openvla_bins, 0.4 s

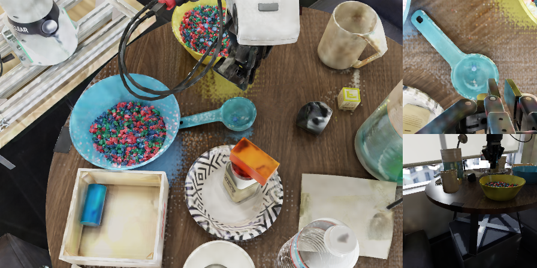R 68 -88 571, 0 46 89, 67 -66 34, 14. Camera 567, 0 -45 -89

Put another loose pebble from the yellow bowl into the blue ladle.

119 85 146 128 122 117 42
